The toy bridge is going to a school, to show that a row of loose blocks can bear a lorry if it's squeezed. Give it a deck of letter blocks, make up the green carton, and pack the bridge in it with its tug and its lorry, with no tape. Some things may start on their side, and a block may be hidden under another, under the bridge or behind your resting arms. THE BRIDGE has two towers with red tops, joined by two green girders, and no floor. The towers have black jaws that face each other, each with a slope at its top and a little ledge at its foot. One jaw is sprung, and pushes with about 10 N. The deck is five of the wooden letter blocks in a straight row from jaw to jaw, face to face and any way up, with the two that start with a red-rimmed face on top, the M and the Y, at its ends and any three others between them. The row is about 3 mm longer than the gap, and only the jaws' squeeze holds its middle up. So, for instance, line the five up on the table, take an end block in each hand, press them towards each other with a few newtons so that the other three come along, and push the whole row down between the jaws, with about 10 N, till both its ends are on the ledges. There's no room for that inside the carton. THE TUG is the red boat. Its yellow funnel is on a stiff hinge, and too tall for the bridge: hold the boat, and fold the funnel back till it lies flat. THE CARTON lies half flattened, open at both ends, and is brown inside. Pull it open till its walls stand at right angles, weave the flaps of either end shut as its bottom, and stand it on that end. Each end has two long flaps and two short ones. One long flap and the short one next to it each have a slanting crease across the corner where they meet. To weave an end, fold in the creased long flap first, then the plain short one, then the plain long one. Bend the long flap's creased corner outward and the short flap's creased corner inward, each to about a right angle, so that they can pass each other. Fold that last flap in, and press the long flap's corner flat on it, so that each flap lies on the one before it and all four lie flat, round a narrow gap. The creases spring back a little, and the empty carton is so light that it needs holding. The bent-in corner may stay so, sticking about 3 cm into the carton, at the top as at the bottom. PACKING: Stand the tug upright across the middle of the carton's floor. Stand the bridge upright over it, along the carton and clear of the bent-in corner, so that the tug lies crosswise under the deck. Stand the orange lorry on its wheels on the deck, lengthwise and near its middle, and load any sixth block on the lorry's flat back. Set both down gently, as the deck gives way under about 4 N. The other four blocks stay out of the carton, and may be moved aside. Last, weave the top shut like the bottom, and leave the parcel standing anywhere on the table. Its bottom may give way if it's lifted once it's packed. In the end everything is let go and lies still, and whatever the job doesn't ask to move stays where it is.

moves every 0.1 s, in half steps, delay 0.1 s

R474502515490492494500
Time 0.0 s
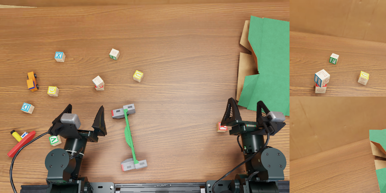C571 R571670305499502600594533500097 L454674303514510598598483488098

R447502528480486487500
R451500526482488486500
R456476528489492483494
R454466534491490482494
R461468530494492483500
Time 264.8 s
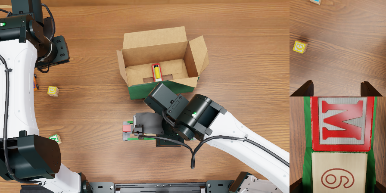C571 R509674286473596506499494600055 L432664336497596527597496526044

R492452537504494505490 L440558500489504496500
R494450538504492505490 L440566500489506496500
R496442542505492506490 L436572500489506496500
R495432554507492510490 L421574498489504496500
R493446541507492510490 L444566499488506495500
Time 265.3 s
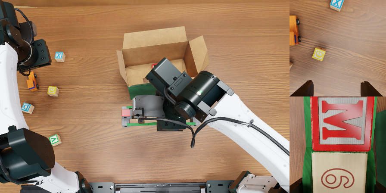C571 R509664296472596508499492600055 L416668336495596528596497527044

R494450543506492508490 L444570499488506495500
R496450546505492506490 L440574500491506495500
R497440562508492507490 L424578499494504496500
R497454544506492508490 L447572497491504495500
R495456545508492507490 L454580496490504494505
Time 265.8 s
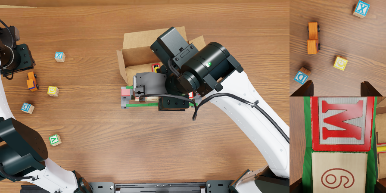C571 R509654306470595511498488599055 L402673336493595529596498528044

R497454548505492506490 L450588498493504495505
R495446563508492507490 L437600493493502495500
R496460546508494507490 L456590488488502493500
R495462549514492511490 L471598490488502495500
R497456553518492514490 L475608494492502497500
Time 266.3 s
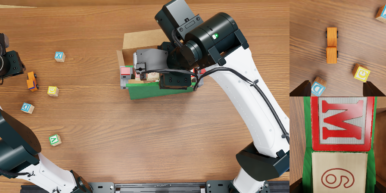C571 R509647317468594514496484599055 L392681337491595531596500529048

R497446566522492518490 L470626488492500497500
R498462546515494513490 L480610481488500493500
R497468548518492514490 L492586484488500493500
R495470558522492514490 L502562495491502495500
R495464572528492515490 L503556501494504496500
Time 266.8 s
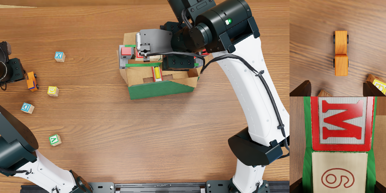C571 R509639329460588526497470595055 L388691337489594532596501530048

R496488573520492510490 L504560500493504495500
R494512574515492504490 L505562502493504495500
R493526572512492501490 L509564500492504493500
R496548551500492496490 L509562496490504494500
R500560531491494491490 L510560493489504492500
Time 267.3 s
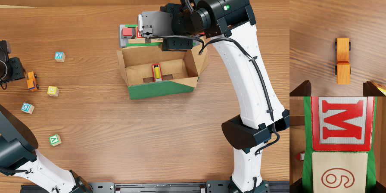C571 R509644344459585532495463593055 L387692339488593534596502529048

R501564520488494488490 L510556493489504492500
R502540513494496492490 L510556493489502492500
R502514508 L510554493490502494500
R501520502498498496490 L510554493490502494500
R501540497492498493490 L510546493492502493500
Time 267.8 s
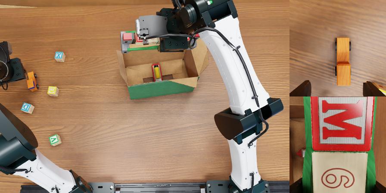C571 R508653346463589525492470595055 L387696338489594532596501529048

R500552491487496491490 L507526496496502495500
R498546492489496492490 L504508500
R498534496493496495490 L502500504
R499536498493498495490
R497536499494498496490
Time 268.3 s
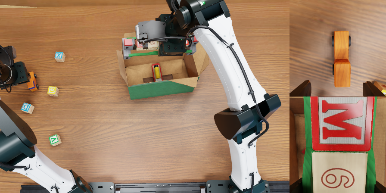C571 R509660345466592519491477597055 L388700338491595530596500528048

R497538499493498495490
R498534496494498496490
R496528497494496496490
R497530495494496496490
R495526494494496496490
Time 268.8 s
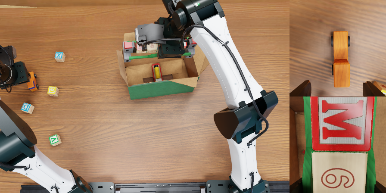C571 R509665346468593516490480598055 L388700338491595530596500528048

R495526494494496496490
R496522495
R495518494
R495514494
R495512494
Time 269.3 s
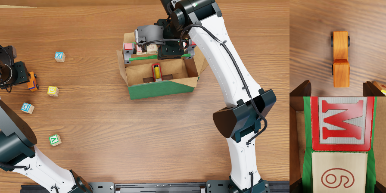C571 R509667346468594515490481598055 L388700338491595530596500528048

R495514494
R496512493
R497510495
R496504497
hold
hold
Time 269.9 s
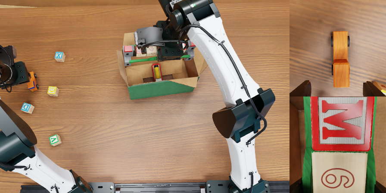C571 R509668345469594513488483598055 L388700338491595530596500528048

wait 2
R504528505496500497490 L504510500501496502500
R508554507490500494490 L510520497501492502500
R509570505487500491490 L512550492497492499500
R507572505487500491490 L507570488495492498500
R507548505492502493490 L500556487495494498500
R507548505492502493490 L502550481492494497500
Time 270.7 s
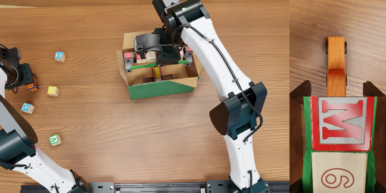C571 R509681345474596504487492599055 L389708339491594532596499529048

R507552505491502491490 L497536486496494500500
R506568504489502492490 L495526489496494502500
R506578504489502492490 L496524487496494500500
R505574502493502495490 L496516487496494500500
R505564502 L496510487496494500500
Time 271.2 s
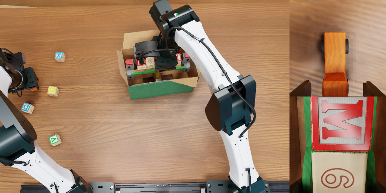C571 R509695345477597498487499599055 L390712339491594532596499529048

R507538501 L496508487496494500500
R506530499 L496508487496494500500
R504528503 L496508487496494500500
R505530502 L496508487496496500500
R506526499 L496504491
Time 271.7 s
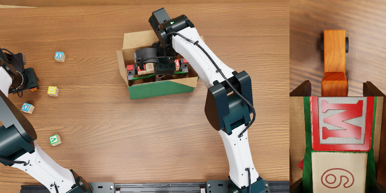C571 R509703345478597497487500599055 L390713339491595531595499530048

R505520502 L496502493
R505512502 L497502495
R505510502 L498500496
R506512504
R505512502
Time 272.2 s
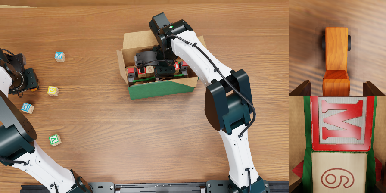C571 R509708345478597497487500599055 L390713338491595530595500531048

R506510504
R506510504
R506508504
R505506502
R505504502
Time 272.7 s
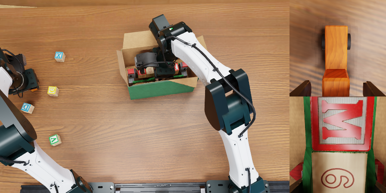C571 R509709345478597498487499599055 L390713338491595530595500531048

R506502504
R505502502
R506502504
R505502502
R505502502
R505502502
R504502503
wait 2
R501500502499500498515 L498500501501500502460
R500500500499500498515 L498500501501500502460
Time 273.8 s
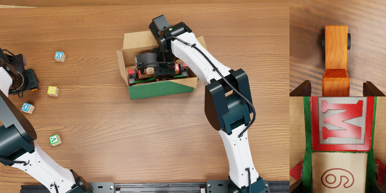C571 R509710345478598498487499599056 L390713338491595530595499531038

R501500502500500500512 L500500500500500500481
R500498504 L500500500500500500487
L500500500500500500487
L500500500500500500487
hold
R499496503
R497496504
R499494503
R495476512505500502500
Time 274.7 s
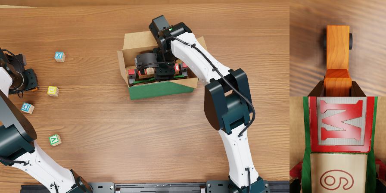C571 R509710345478598498487499599068 L390713338491595530595500531022

R490456520511500504500
R491432518512500505500
R496418506509500505500
R499402503509500505500
R497416504510500506500
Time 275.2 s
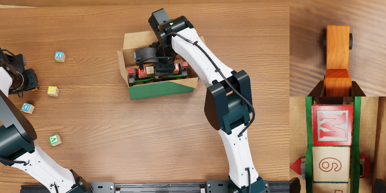C571 R508701347478597499487498599068 L390713338491595530595500531022

R497430504508500503500
R502440495500500500500
R500420500507500505500
R498418505513500509500
R501420497513500509500
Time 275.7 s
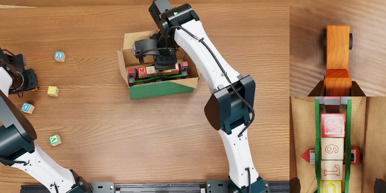C571 R508690347477597502487495599068 L390713338491595530595500531022

R498428496512500507500
R498414496514500511500
R498408496517500512500
R499406494518500514500
R499416494515500513500
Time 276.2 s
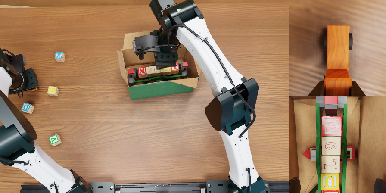C571 R508683347475597506487491599068 L390713338491595530595500531022

R500424491514500511500
R502434490512500510500
R503438488509500509500
R502444486506500508500
R501446488508500507500
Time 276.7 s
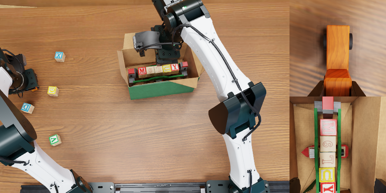C571 R508677347473596510487487598068 L390713338491595530595500531022

R500442491509498509500
R502440490509498509500
R500436491512498510500
R500444491509500509500
R500448491509500509500
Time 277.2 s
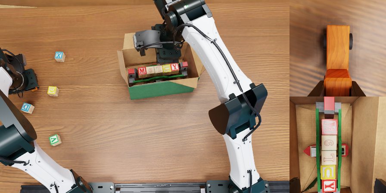C571 R508674347472596510487486598068 L390713338491595530595500531022

R500452491509500509500
R502456490508498507500
R501458488505498506500
R502462490505498506500
R501468493505500506500
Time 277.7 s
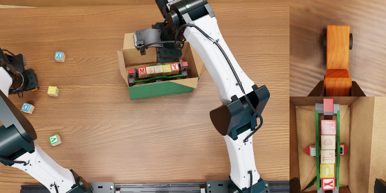C571 R509672346471595512487484598068 L390713338491595530595500531022

R499476494504500505500
R500492496
R500510500
R500520500
R501518502
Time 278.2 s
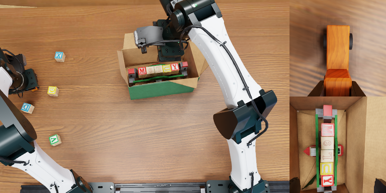C571 R509666345468594515488480597068 L390713338491595530595500531022

R501516502
R501510502
R499510503
R499510503
R499510503
R499510503
R511512495496508500494 L496470506506500504490
R523512489494518501494 L494440510510500506490
R533504477490526503500 L490412516513500509490
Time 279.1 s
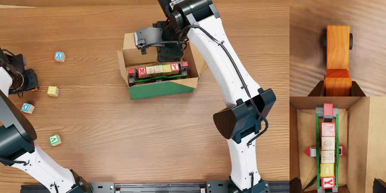C571 R509671345470594512488483598065 L390713337491595530595500531022

R530470479498524505500 L487402520516500510490
R532444478507528510492 L489380528520510513490
R535444476508530512492 L500374522516520510490
R544450472505534511500 L507368519513530509490
R532458480504526509500 L506390522515526508490
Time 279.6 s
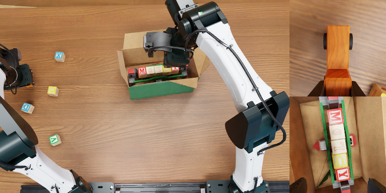C571 R517672341470594514506487599056 L390700337492595530597501525022

R539462474504528509493 L522396523518532509490
R548466470503532512493 L541398516515536508490
R550466467503534512500 L545402514514536506490
R553462467506534513492 L558396523517538507490
R552468466505534511492 L570396524519540506490
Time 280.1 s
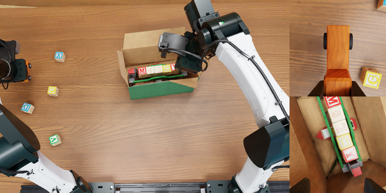C571 R525671337470593519523488596048 L394689337495595532599502510022

R558472463503534512500 L579398520516542506490
R559474465503534512492 L583400520518540505490
R559476465503534512493 L585404519519538506490
R556478464504532513500 L587406515518536505490
R540480472505524511500 L569420513517528503490
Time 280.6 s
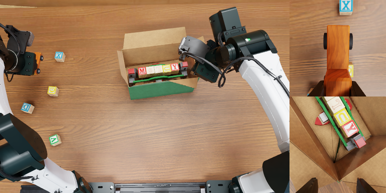C571 R539670330470592527546489588035 L410677339501594534599504486022

R540480472505524511492 L569422513517528503490
R543482470505526511492 L576426510514528502490
R555484467503530512500 L591420509514532502490
R541482474504522509500 L571426510516526501490
R539484474505522511493 L571424508518524500490
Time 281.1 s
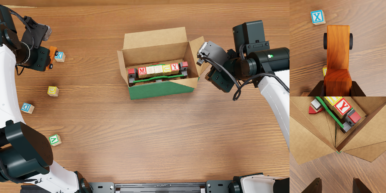C571 R548670326471590532559491580028 L421670340506594534596505471022

R542488473505524511493 L576426505515526499490
R551490468505530511500 L592424506515530499490
R535486476506522508500 L574430506517524498490
R534488474507524510492 L577440507514524497490
R541494474505526511492 L583448506510526497490
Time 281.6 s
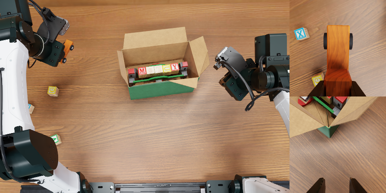C571 R558671321472588538572493569018 L435663341510593535590506457022

R549496467505530511500 L596452511508530498490
R545492474508530512494 L596452511508530498490
R540490478509530514494 L594456510505528497490
R540490481511530513500 L590458507505528497490
R523490484507520510500 L566466508507522496490
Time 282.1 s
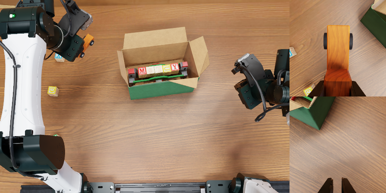C571 R570672316476585546586496552007 L453656343516593534581507442022

R520492486507520510493 L567466505508522498490
R521494488509522509493 L577464503505524497490
R529496486510528511500 L593460504507530496490
R519492489509522509500 L571468503507522496490
R507490492505514506500 L570470502507524496490
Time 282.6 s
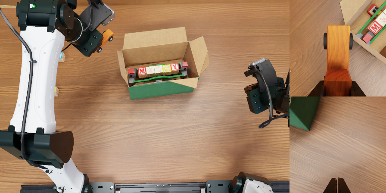C571 R575673314479583552592499538000 L467651344521592533572509431022

R497490495504506505500 L579468502505526497490
R498490496 L595464503507532496490
R498490496 L574472502507526496490
R498490496 L573476500509528496490
R496492497 L581476498509532496490
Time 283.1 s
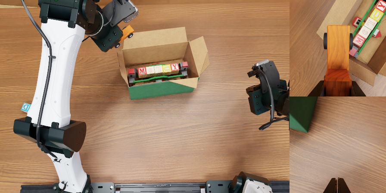C571 R575672314479582553593500536000 L479647344525592532562511422022

R497496499 L588476497508534494490
L594482501513540494490
L596486505518544491490
L572488498514536493490
L565510493506538495490
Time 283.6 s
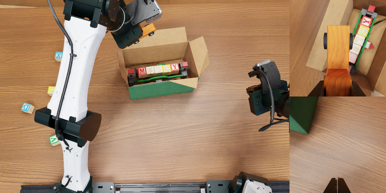C571 R575672314479581555594500535000 L495645346533589532542517411022

L563536492499542498490
L555540493497536499490
L548550490494542501490
L542548491495546503490
L533532491497538499490
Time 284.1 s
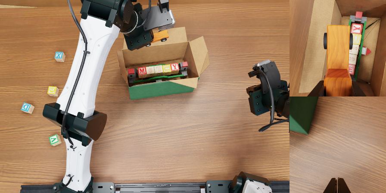C571 R575672314479581555594500535000 L502653346536590524523516404022

L529514490500528496490
L520508486502518495490
L516520483500512496490
L512536479495508498490
L509532478496506500490
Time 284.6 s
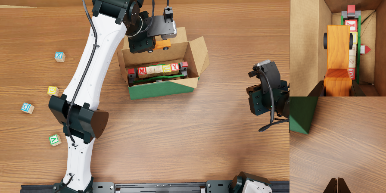C571 R575672314479581555594500535000 L503665347535592516513512402022

L511536481496506500490
L513544485494506501490
L512546488492506502490
L513544489494504501490
L512546492494504501490
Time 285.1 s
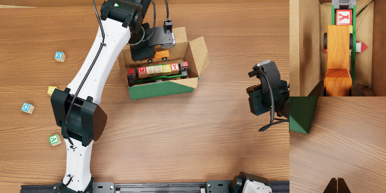C571 R575672314479581555594500535000 L504676347533594511513507401022

L510548488492504502490
L513532489494504501490
L511532490494504501490
L511530490496504500490
L511532490496504500490
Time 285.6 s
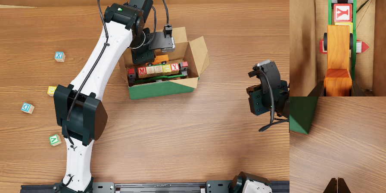C571 R575672314479581555594500535000 L503682346532594508513504401022

L511530490494504501490
L511526490494504501490
L512526492496504500490
L512526492496504500490
L511522490
